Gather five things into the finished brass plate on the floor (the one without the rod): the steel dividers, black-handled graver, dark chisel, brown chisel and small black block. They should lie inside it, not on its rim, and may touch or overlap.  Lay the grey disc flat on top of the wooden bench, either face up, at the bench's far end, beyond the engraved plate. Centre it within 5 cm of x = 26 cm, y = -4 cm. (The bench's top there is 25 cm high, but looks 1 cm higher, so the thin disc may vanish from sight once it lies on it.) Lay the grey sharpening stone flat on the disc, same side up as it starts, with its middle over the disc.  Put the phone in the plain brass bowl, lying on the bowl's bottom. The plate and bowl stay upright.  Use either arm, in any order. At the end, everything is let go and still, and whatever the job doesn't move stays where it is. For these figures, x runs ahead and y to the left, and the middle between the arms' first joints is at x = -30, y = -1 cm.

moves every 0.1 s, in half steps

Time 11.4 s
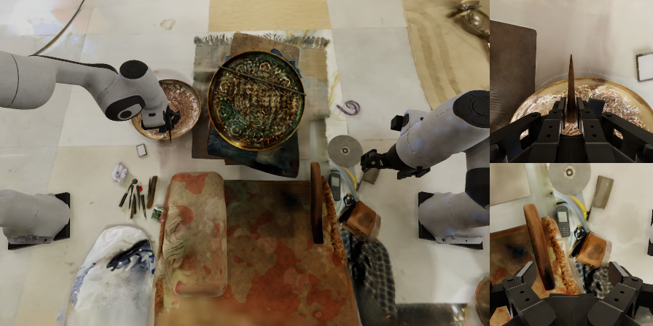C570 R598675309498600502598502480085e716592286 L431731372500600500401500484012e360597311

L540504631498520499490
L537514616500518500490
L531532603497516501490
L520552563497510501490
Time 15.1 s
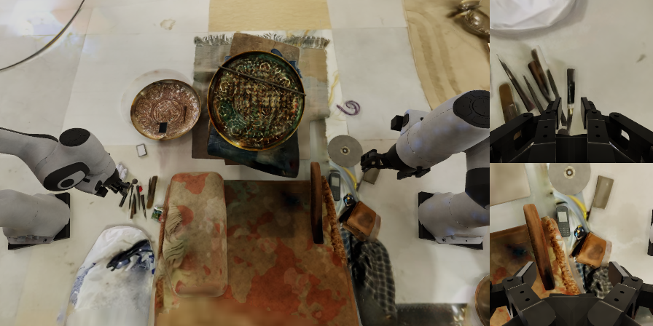C570 R598675309498600502598502480085e716592286 L389742307495598480403500525024e339585285

L504506497
L507496499
L504498497
hold
hold
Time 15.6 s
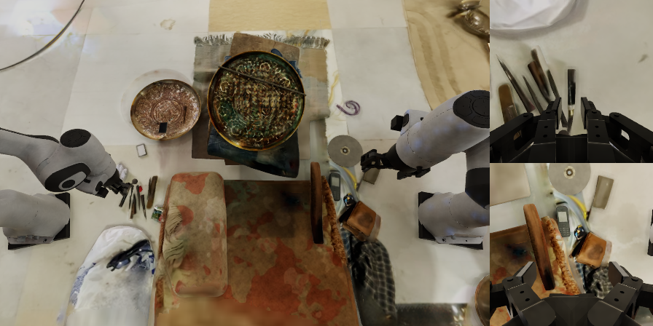C570 R598675309498600502598502480085e716592286 L390742306495598480403500525024e340585286

hold
hold
hold
L493502480492502502500
L487502461485502506500
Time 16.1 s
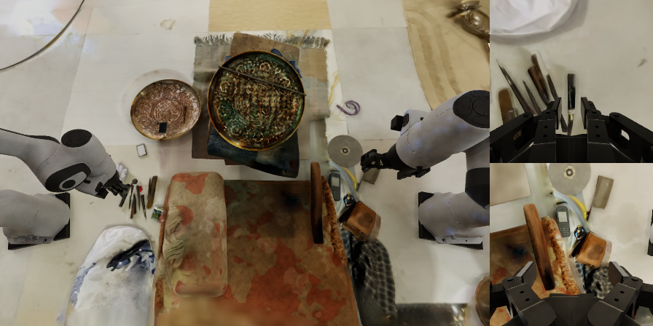C570 R598675309498600502598502480085e716592286 L389742304493597477403499526024e340585286

L489516462486500504500
L494532474492500502500
L495540488
L501534498
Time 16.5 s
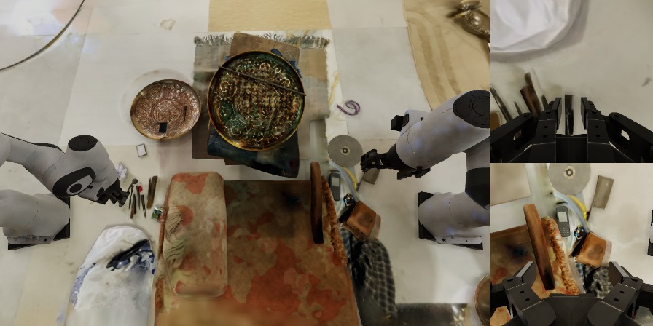C570 R598675309498600502598502480085e716592286 L387747298491595471403499526024e346587289

L504516505
L502508501
L502504501501500498476
L502504501501500498476
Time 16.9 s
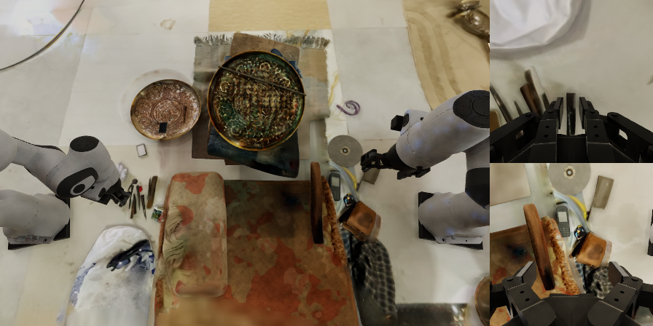C570 R598675309498600502598502480085e716592286 L388749299492595471403499526017e349588290

L499504502500502500479
L497504501500502500487
L497504501500500500487
L497504501500500500487
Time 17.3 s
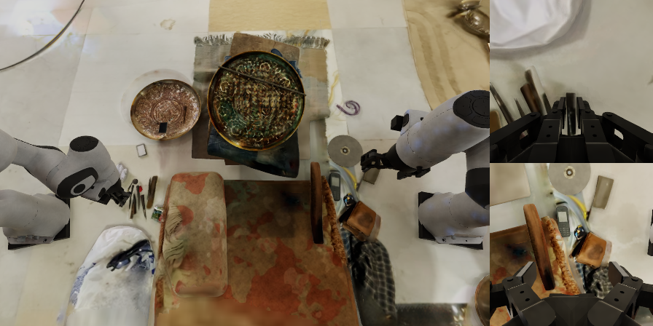C570 R598675309498600502598502480085e716592286 L388749299492595471403500526013e349588290

hold
hold
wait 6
L498478504
L500454509
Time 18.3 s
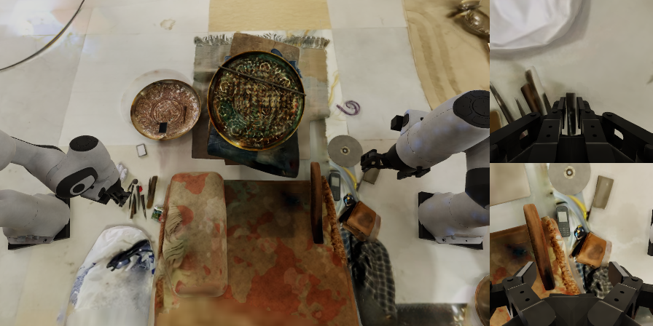C570 R598675309498600502598502480085e716592286 L388749299492595471404500526013e349587290

L504414534500498500490
L507394558500496500490
L512424600499492502490
L518462621499490502490
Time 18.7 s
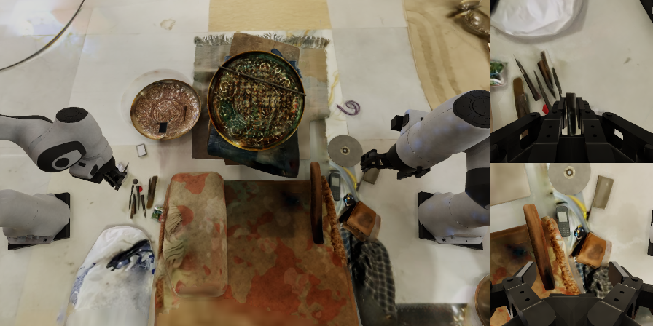C570 R598675309498600502598502480085e716592286 L390730314494596471402501521013e330584283

L522500635499488502490
L526504632499488502490
L527498631499490502490
L526498632499490502490
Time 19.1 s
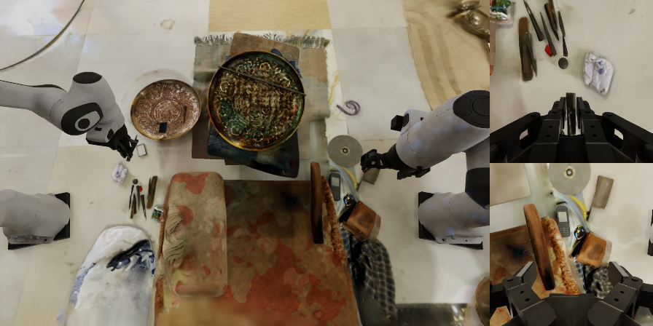C570 R598675309498600502598502480085e716592286 L396730342497595470401500512013e342587298

L526500632499488502490
L527500631499488502490
L526500632499488502490
L525502634500488500490
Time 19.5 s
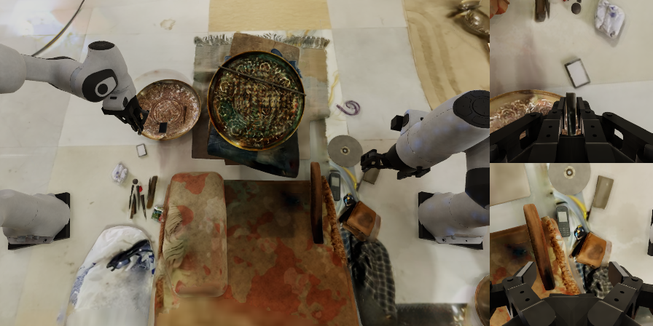C570 R598675309498600502598502480085e716592286 L401731370499596470400500502013e351594312

L522522619500490500490
L522542603497492501490
L515556560
L509554530
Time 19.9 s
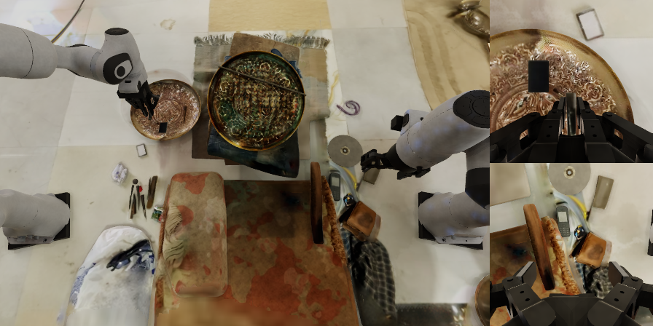C570 R598675309498600502598502480085e716592286 L404740388500595469400499497013e359605326

L501534503
L501524503
L498512504501500498514
L501506503501500498513
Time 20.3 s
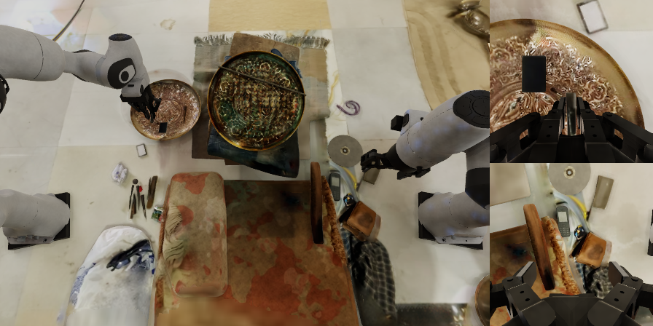C570 R598675309498600502598502480085e716592286 L404745388500595469400499497017e361607328

L502500501501502498513
L502498501500502500505
hold
hold
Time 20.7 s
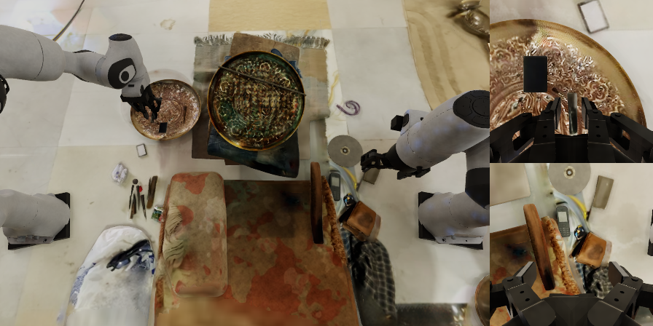C570 R598675309498600502598502480085e716592286 L405745388500595469400499497026e361607328

hold
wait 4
L498478492
L497456485
L493434442506498501510
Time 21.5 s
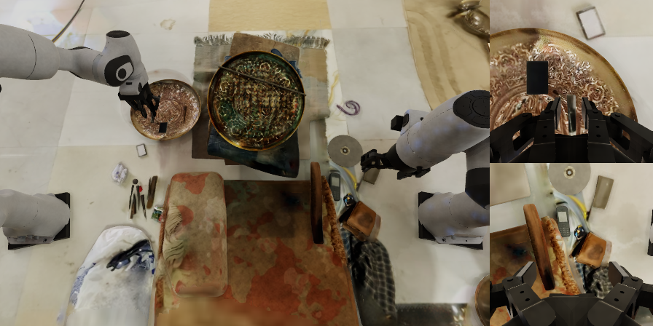C570 R598675309498600502598502480085e716592286 L404741387500595469400499497026e359605326

L486434404511496501510
L482466370516494500507
L477490369518494501500
L477506369518494501500
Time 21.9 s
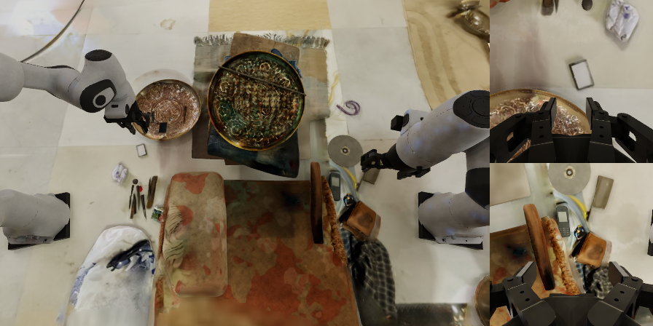C570 R598675309498600502598502480085e716592286 L401732361500598479400499493036e348591306

L483502368518494501500
L482500370518494501500
L479504370518494501500
L484524387518494501500
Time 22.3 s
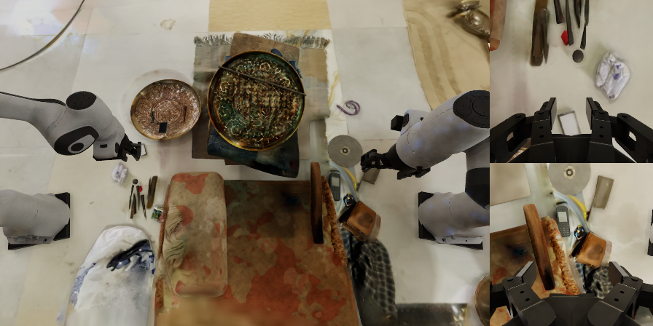C570 R598675309498600502598502480085e716592286 L398733334500600491401499489036e339585292

L485542401518494501500
L491548445513494500500
L497542476509496500500
L500522500
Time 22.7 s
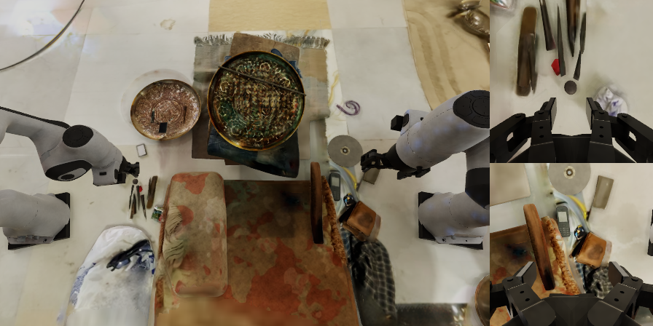C570 R598675309498600502598502480085e716592286 L396742323499600499401499485036e342586291

L500508500
hold
hold
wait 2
L499510493
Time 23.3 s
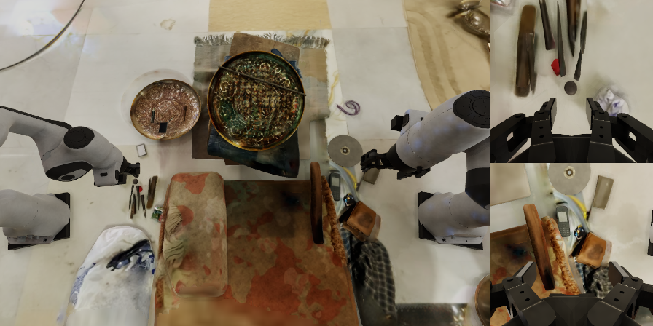C570 R598675309498600502598502480085e716592286 L396742322499600500401499485036e344586292

L503522486498502499500
L505532482
L506532485501502498500
L506526494
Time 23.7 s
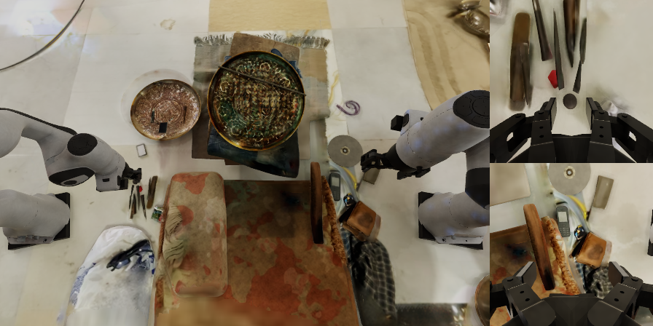C570 R598675309498600502598502480085e716592286 L396747319499600499401499487036e349588295

L503524499
L502518501
L504510502
L504504502500500500464
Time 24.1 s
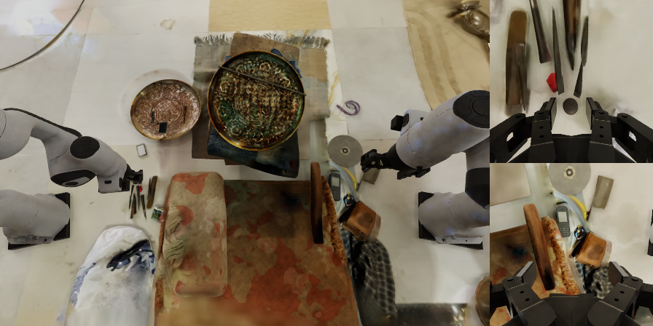C570 R598675309498600502598502480085e716592286 L397750319500600500401500487034e353590297

L502504501500500500464
L500504500500500500467
L502504501500500500475
L502504501500500500476
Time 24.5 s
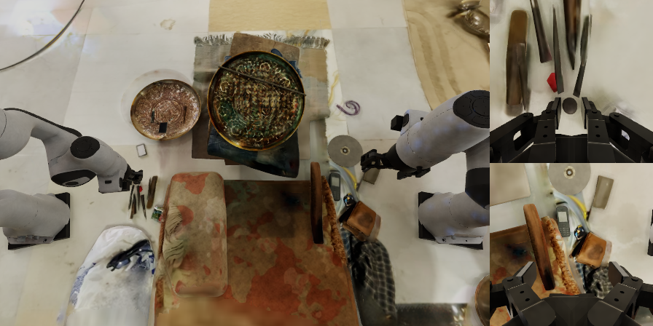C570 R598675309498600502598502480085e716592286 L397750319500600500401500487024e353590298

L502504501500500500476
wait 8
L498502521
L494500540
L492500561
L493496562
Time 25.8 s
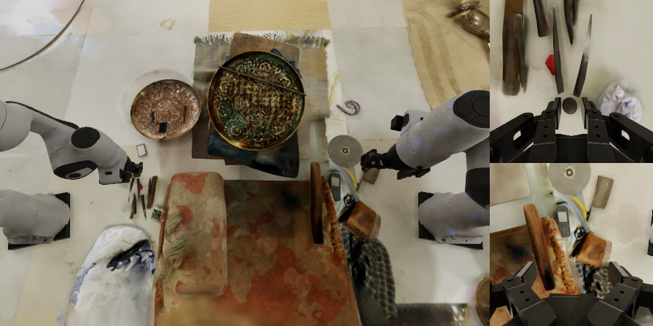C570 R598675309498600502598502480085e716592286 L395750326500600500401500487024e352590300

L498468549
L500440534
L507410542
L512402557500502500490
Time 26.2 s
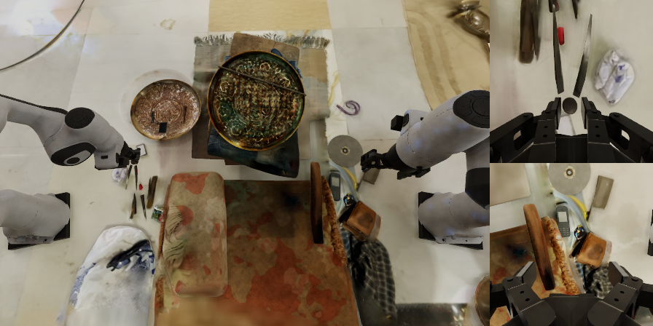C570 R598675309498600502598502480085e716592286 L396739336500600500401500487024e343586294

L523438592497504501490
L529474614497504501490
L534506626499504502490
L535506624500506500490
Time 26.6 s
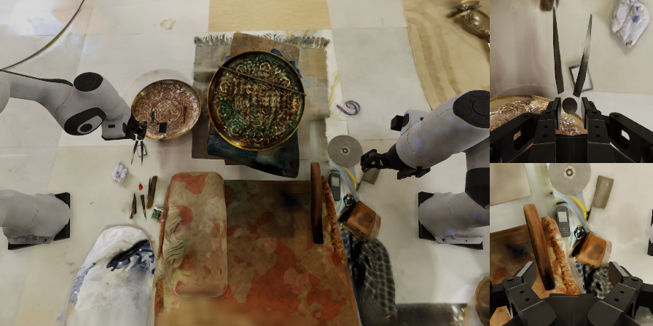C570 R598675309498600502598502480085e716592286 L402731361500600500400500490024e345588301

L535498621
L533498625499504502490
L535502624499506502490
L536502622
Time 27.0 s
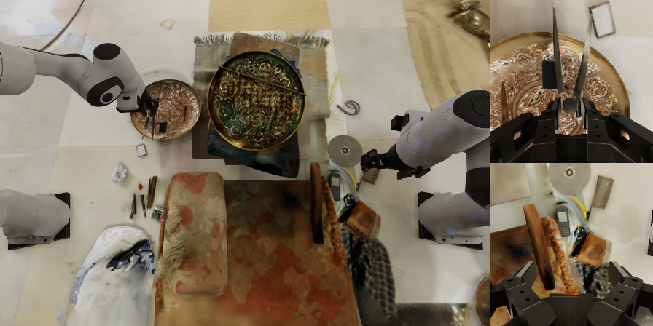C570 R598675309498600502598502480085e716592286 L409731387500600500400500493024e353596315

L534502623500504500490
L533506625497506501490
L530530605
L526552587
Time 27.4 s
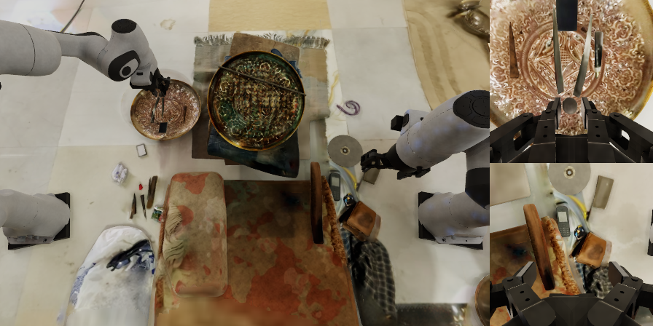C570 R598675309498600502598502480085e716592286 L415735410499600499400499496024e360607328

L515558547
L509548521
L504530505
L503524504
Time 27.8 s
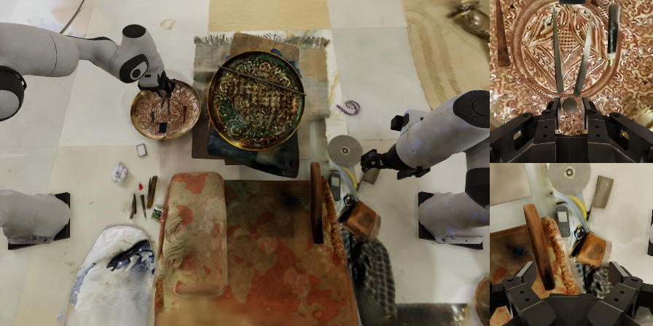C570 R598675309498600502598502480085e716592286 L416744414499600499400499496024e363615334

L502514505501502498514
L501506503501502498513
L501498503500500500513
L500498500500500500506
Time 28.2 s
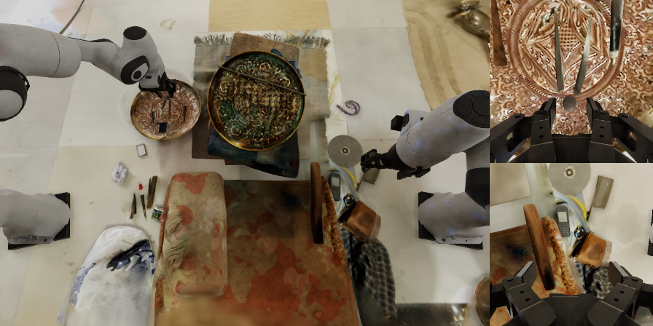C570 R598675309498600502598502480085e716592286 L416746415500600499400500497037e363615334

hold
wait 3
L499476493
L499454486
L493434442500496500500
